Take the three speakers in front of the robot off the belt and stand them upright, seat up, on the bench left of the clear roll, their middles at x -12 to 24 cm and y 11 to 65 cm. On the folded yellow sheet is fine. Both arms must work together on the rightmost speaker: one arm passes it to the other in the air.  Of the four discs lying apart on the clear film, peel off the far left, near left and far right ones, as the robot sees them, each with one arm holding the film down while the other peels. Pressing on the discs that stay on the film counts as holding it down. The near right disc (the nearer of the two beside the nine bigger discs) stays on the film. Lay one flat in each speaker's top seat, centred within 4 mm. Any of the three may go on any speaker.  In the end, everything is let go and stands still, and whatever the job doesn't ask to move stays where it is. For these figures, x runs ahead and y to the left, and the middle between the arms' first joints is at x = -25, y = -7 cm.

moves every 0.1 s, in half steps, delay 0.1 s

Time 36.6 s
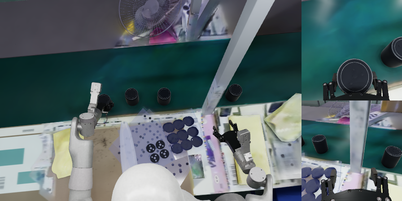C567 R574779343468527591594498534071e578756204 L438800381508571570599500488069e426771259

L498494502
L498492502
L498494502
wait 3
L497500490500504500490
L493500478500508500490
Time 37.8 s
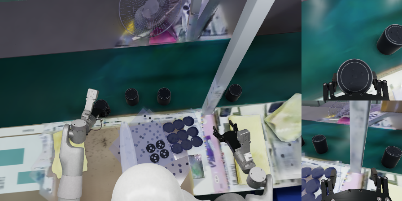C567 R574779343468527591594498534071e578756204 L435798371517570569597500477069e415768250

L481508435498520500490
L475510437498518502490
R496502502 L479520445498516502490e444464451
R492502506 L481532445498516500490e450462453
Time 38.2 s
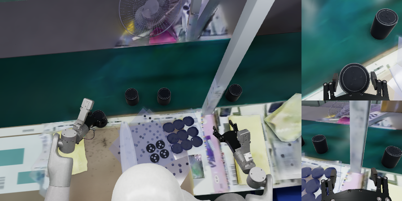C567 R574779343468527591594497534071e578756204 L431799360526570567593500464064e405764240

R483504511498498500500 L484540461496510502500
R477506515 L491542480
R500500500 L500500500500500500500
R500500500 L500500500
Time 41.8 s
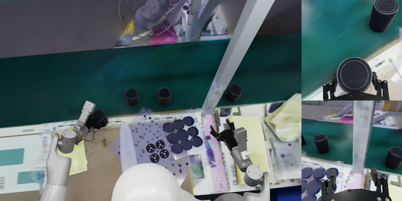C567 R572780344467528590594498535071e579757205 L431806361529571564591500459070e402761241

L502498502500500498488
L502498500500500500489
L502498500500500500489
L502500500500500500489
L498486496
L497474490
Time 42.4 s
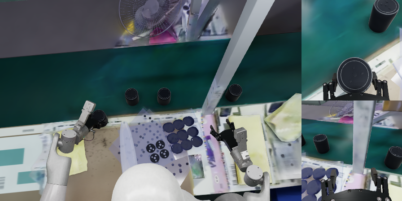C567 R572780344467528590594498535071e579757205 L431806361529571564591500459069e401761241

L491464489
L491464489
L492476494
L496490500
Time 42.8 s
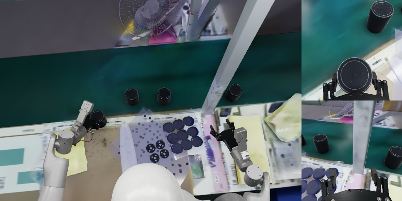C567 R572780344467528590594498535071e579757205 L431800359529571564591500459069e400760240

L498496500
L498496500
L498496502
L498496502
L498496502
L498496502
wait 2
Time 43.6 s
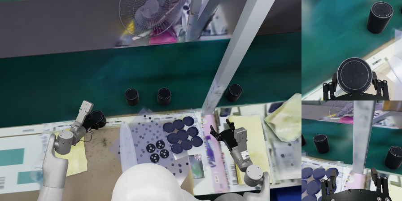C567 R572780344467528590594498535071e579757205 L430800358529571564591500459069e400760239

hold
L496502492
L495504484
R496500504 L493518476
R492502506 L493526474500502500490
R485504511498498500500 L495532482
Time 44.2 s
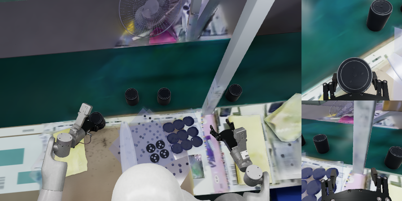C567 R571780345467528590594498535071e579758206 L429801356529571565591500459069e399759236

R479506515 L497530490
R471506521498498500500 L498522494
R465508524498496500500 L502514496
R456510532498494500500 L502508498500500500514
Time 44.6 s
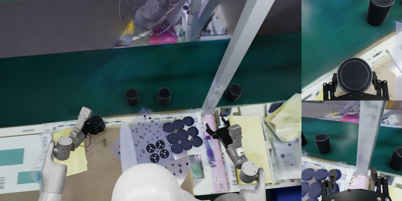C567 R567782348466530589593498536071e579760209 L428805354529571564591500458069e399759234

R452512536498494498500 L500506498
R448510537498494498500 L500506498
R446510539498494500500 L500506498
R444510539498494500500 L498502494
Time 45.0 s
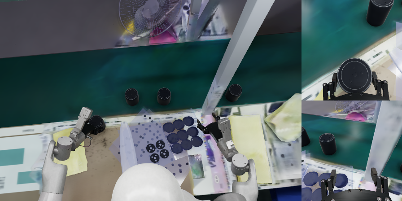C567 R557786354463533587592498540071e580764216 L429805354529570565591501458070e399759233

R446512539498494500500 L497498490
R446510539498494500500 L495480486
R446510539496494500500 L495464484
R446510541496494500500 L502452492
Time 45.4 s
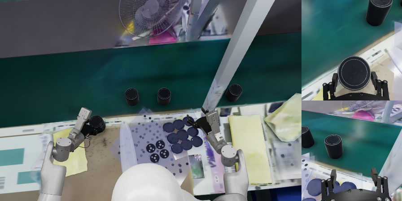C567 R546789362459535584590498544071e579768225 L428802352529571565591501458070e399759233

R446510541498494500500 L512448501
R446510539498494500500 L533458522
R448510539498494500500 L548470539500498500500
R467502526 L541486526
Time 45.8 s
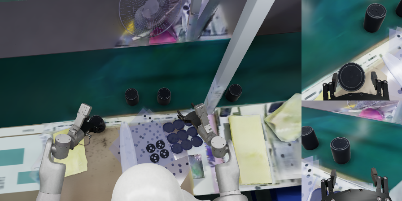C567 R535793369456538581588499548071e577772235 L432794354528571564591501459070e399759236

R473500521 L541496530
R469508522498498500500 L548508537500498500500e522514543
R461508526496496500500 L560508543e527516549
R465506526 L558510543500498500500
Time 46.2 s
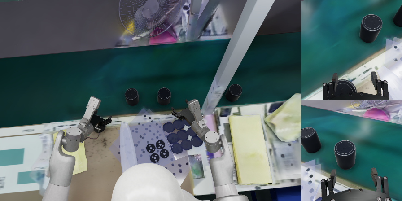C567 R529795374455539580587499550071e574773242 L441793361528571565592500460070e404763244

R467506526500496500500 L558510545
R467508524498496502500 L562510541500498498500
R471506525 L558510543
R473506521500498500500 L556512541e534504548
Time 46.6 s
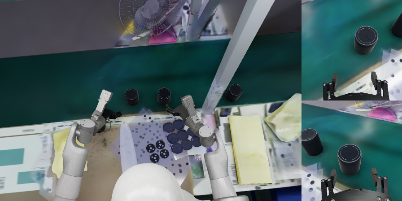C567 R522797378453541578586500551071e572774248 L452795370527570566592501462070e412766254

R479506517 L546510536498498500500e526498543
R485502511500498500500 L533506526
R488502509 L529508520
R490502507 L523510519
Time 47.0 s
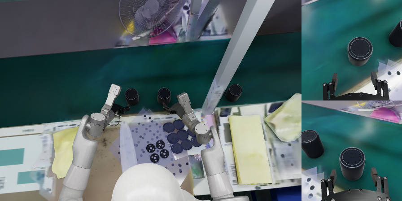C567 R519798381452541578585499552071e570774251 L460797377526571566593500463070e418767261

R490502507 L521508517
R492500506 L517506515
R492500506498498502500 L513506513
R494500504 L511506511
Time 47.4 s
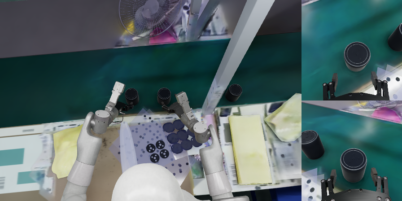C567 R517799382452541577585500553071e569775253 L464798380526571565593500463070e421767265

R496498504 L506504506
R496500502 L508504504
R496502504 L508506508e491492510
R496504504 L509508511e491492512
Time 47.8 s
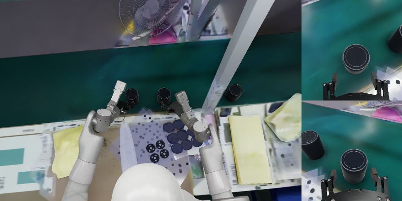C567 R517799383451542577585500553071e569775254 L466799382526571566593500463070e422766266

R496500502 L502506506
R496498500 L502504500
hold
hold
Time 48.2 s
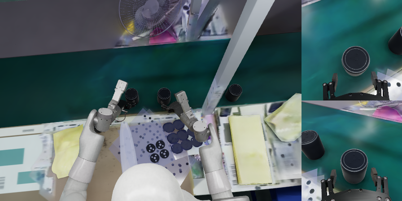C567 R517800383451541577585500553071e569775254 L466799383526571566593500463070e421765268

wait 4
R500512502 L504508502
R500524504 L508516502
R500546508 L513528513
R499562512 L515536525
R495562518 L516528531
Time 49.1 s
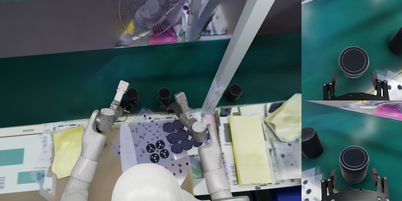C567 R516806385451541577584500554071e568775256 L469804385526571566593500463070e423765269

R491552522 L514516533
R487532527 L511506529
R482518529 L509504524
R485506525e500494530 L505502516
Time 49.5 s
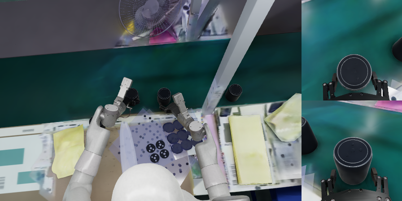C567 R514815389451542577585500553071e565774260 L471807390526571565593500463070e426764274

R487502521e505494526 L504500508
R497502514
R498500508
R500500502500500500487 L500498500502498500487
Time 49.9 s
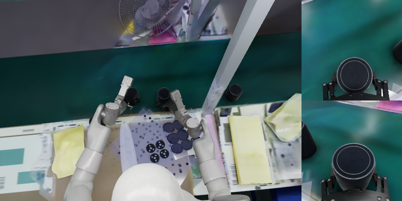C567 R512816392451541577584500554071e565773265 L472808392526571565593500463070e427763275

R502500500500500500487 L500498500502498500487
R502502500500500500489 L500498500500500500488e492496504
R502502500500500500489 L500498500500500500489e492494506
R502500500500500500489 L498498502500500502489
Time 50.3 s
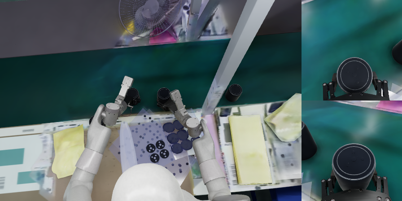C567 R512816393451541577584500554070e565773265 L472808392526571566593500463070e427763275

R502492500 L498492500
R504486498 L498484498
R504468494 L498466496
R504454492 L496456492
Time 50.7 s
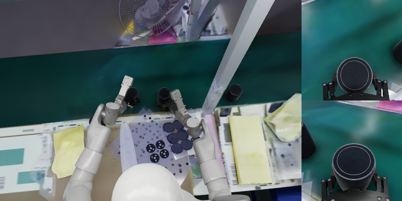C567 R512814392451542576584501554070e565773265 L472806391525571565593500463070e426763275

R504460494 L496462494
R504472496 L498474496
R502486498e514498499 L500488496
R500492502e512498503 L500494498
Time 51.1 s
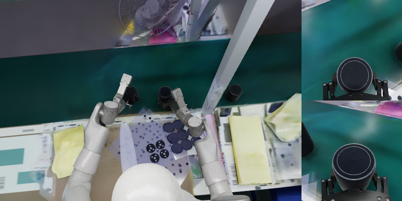C567 R513808391451542577585501553070e567774263 L471799390525571566593501463070e425763275

R500494502 L500500498
R500492504
R498494502
R498494502
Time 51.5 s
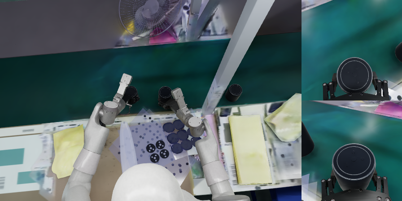C567 R513808391451542577584501554070e568773263 L471799390525571566593500463070e425763275

R498494502
R500496502
hold
hold
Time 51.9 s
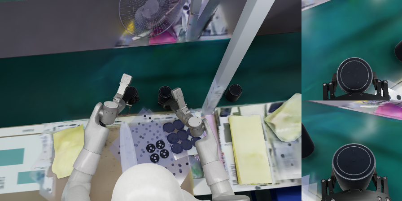C567 R513807391451542577584500554070e568773263 L471799390526571565593500463070e425763275

hold
R498500498 L495490490
R498500496 L489480479
R494500494500498500490 L478474463
R494500492 L473468449
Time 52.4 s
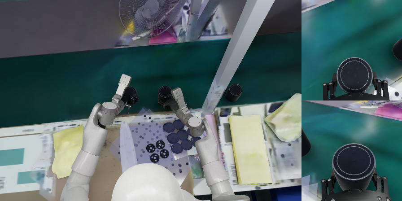C567 R513807391451541577584500554070e568773263 L470796387526571566593500463070e423763273

R494500492500496500490 L473470451500502500490
R495502490500494498490 L471480448500506498490e448494459
R493502488 L467490440500508500490e434488453
R493500486500496500490 L459494438500506502490
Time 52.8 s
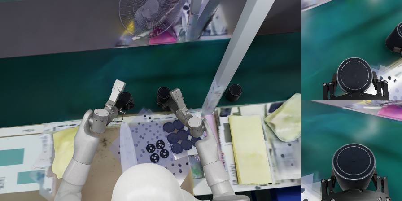C567 R511806389449541576583500556070e569773262 L464790377529571565592499460070e415763265

R491500484498494500490 L465496434500510500490
R491500484498494500490 L463500434500510502490
R491498484500494500490 L461504434498510502490
R495502488 L478504457498508500490e448466465
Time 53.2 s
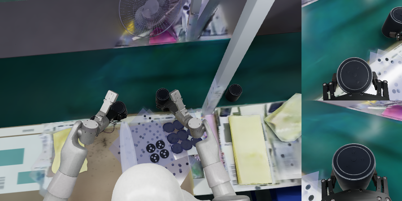C567 R510806387446541574581500559070e570773261 L458789363533570563589500454070e402760254

R493500488500494500490 L474504459500506502490e444458465
R489498483500492500490 L467502444500510502490
R487498479500492500490 L461504434498512502490
R491500486 L472504459498506502490
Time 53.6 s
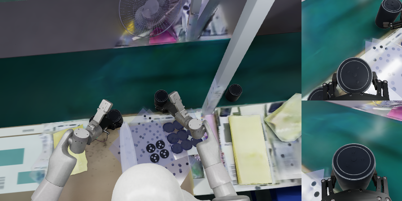C567 R508805384443541571578500563070e571773261 L452788353537570561585500448070e391751245

R491500484498492500490 L474508459500506502490
R487498479498490500490 L469506446500512500490
R485496477500490500490 L457512436498512502490
R481496471500488500490 L451522447498512502490
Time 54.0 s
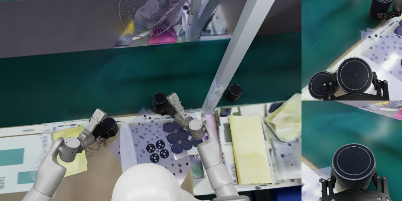C567 R505804381439541568574500567070e573773260 L447789343541570558581500442070e384741236

R482496469500488500490 L446536453496514500490
R483496471498488500490 L442540463498512502490
R480498469498488500490 L445550471498512504490
R478496467500486498490 L449558477498512502490
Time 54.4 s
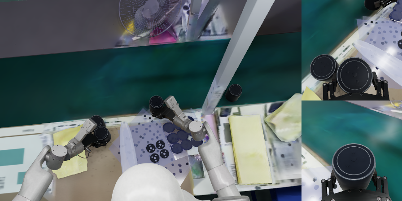C567 R501803375433541562568500573070e575772259 L437794335548570554575500433070e378729229

R481498471500488498490 L459550484498508502490
R481496471500488500490 L474544491
R476496463498484500490 L486540495
R472496457498480500490 L494528498
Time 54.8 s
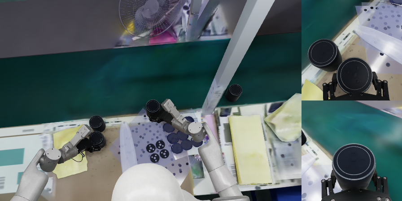C567 R497801369427541555560500580070e577772259 L431803332549571550571501430070e378728229

R474496459500482500490 L498514498
R472494461500482500490 L498504500500500500514
R470494458500482500490 L498504500
R472494459500482500490
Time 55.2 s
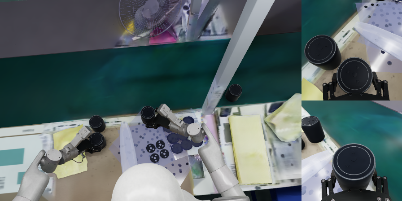C567 R491800360421541545549500587070e580771259 L431806332550571550571500430070e378729229

R472494459500482500490
R472496461500482500490 L494498496
R472496461500482500490 L492494494
R474498461500482500490 L489478489
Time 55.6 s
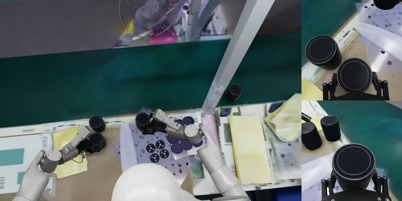C567 R485799351415541534537501593070e581770260 L430805332550571551571500430070e378728229

R474498461500482500490 L487466487
R474498463500482498490 L495452486498506502500
R476496465500484498490 L507444484498510502500
R479496471500486500490 L529446489500514502500
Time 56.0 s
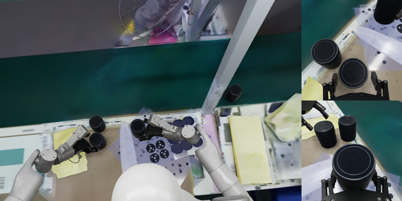C567 R479799343412541522525501597070e582770261 L430796330551570549570500428070e376720229

R481500473500488500490 L547456490498520502500
R489500483500492500490 L538470496500516500500
R491500486500494500490 L544476502502516500500
R491500486500494500490 L558482497500522500500
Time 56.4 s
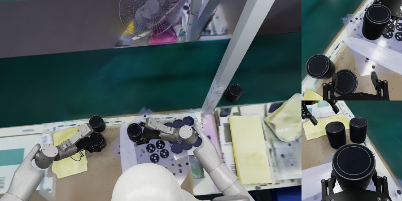C567 R476798339410541516517500598070e582769263 L438788329556571542560500420070e375718230

R489502485500494500490 L562476501500522498500
R491500488500494500490 L560478505500520498500
R491500488 L560480505502520500500
R493500490500496500490 L554484503502518500500
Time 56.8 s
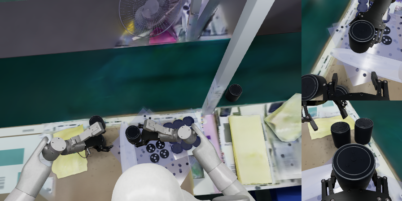C567 R474798336410541512513500599070e582769263 L450784328562571533547500411070e377728235

R494500492 L534488502500510500500
R496500494500496500490 L526494503500506500500
R496500496 L526496503500508500500
R496500496 L526498501498508498500
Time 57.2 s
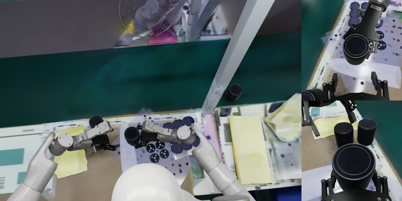C567 R473798335409541510511500599070e582769264 L457782328565571528539501408070e379733240

R496502496 L518498503
R496502496498498500490 L514500503500502502500
R496502496 L512500501500504502500
L512502501
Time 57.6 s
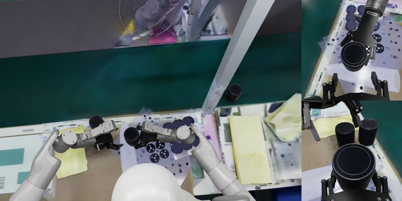C567 R473798334409541509510500600070e581769264 L461781329566571526536501407070e381736243

R496500496 L512504505
R496500496 L512504505
R498500496 L506502502
hold
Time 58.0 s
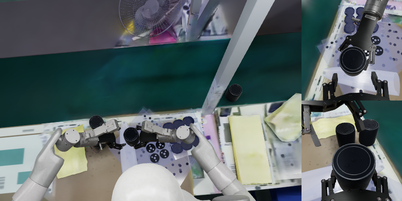C567 R472798334409541509510500600070e581769264 L464781329566571525535500406070e382737245

L498504500
L498504500
L498504500
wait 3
L504510502
L510516503
L520524505
L522530507
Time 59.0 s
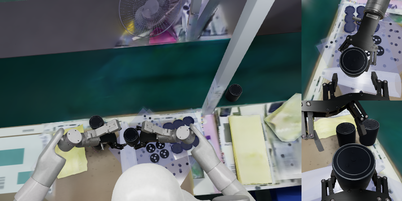C567 R472798333409541509510500600070e581769264 L465784330566571525535500406070e383739246

L520524505
L518514507
L518510507
L518508507
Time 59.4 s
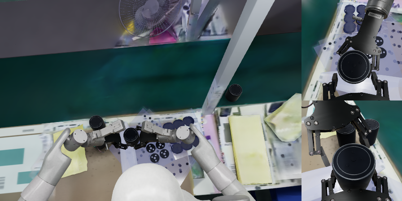C567 R472798333409541509510500600070e581769264 L469788331566571525535500406070e385743248

L514506505
L512502505
L512502507
L514500507
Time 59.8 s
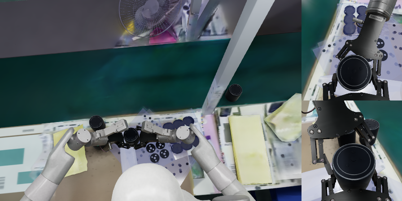C567 R472798333409541509510500600070e581769264 L472790332566571525535500406070e387744250

L508500504
L506498502
L504500502
L502500500500502500488
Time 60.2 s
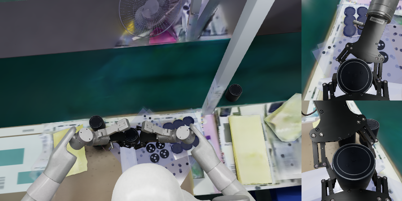C567 R472798333409541509510500600070e581769264 L473790333566571525535500406070e388745251

L500498500500502500488
L500498500500500500489
hold
hold
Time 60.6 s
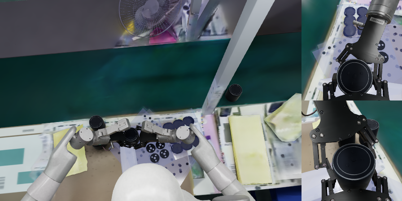C567 R472798334409541509510500600070e581769264 L474790333566571524535500406070e388746251

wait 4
R500500500500498500514
hold
hold
hold
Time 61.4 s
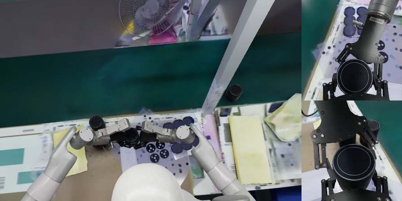C567 R472797333409541508509500600070e581769264 L474790333566571524535500406070e388745251

hold
R504502500 L494500500
R508502500 L488500501
R522502499 L465500488500504500490
R532502498 L445502475500508500490
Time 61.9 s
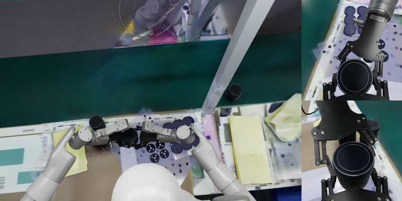C567 R473797333409541508508501600070e582769264 L472789333566571524534500406070e386744250

R544506500 L436506463500510500490
R548506498500502496500 L440506457500510500490
R550508499 L442508457498510502490
R556512501498502494460 L442508457498510502490
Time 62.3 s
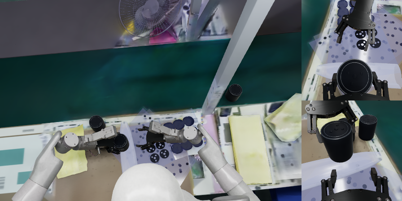C567 R481798333410542508509500600071e587767261 L460790325568571519527501404070e381735242

R562516503499504490460 L440508457500510500490
R564516505499504490460 L440510455498510500490
R564522503497504488460 L440520461498510502490
R568526507497506484472 L438526467498510502490
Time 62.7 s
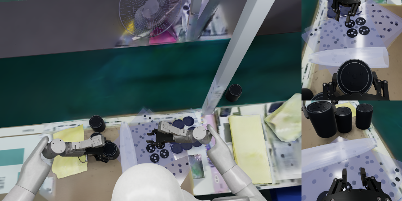C567 R493801333413547510512501599020e594764259 L449792316570570513518500402070e376726236

R564524507499506484489 L440528469498510500490
R566526509499506484500 L447536477500508500490
R570528510497508482500 L455544482498506500490
R564524507497506484500 L465540484498506500490
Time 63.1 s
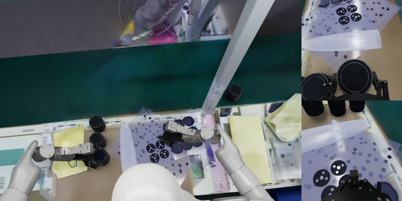C567 R506806335419557513516501599000e599760257 L437798311570571508511500401070e376722234

R558522507499506486500 L480536493
R560524509499506484500 L490536495
R546518506499504488500 L498524496
R532512504498502492500 L500512498
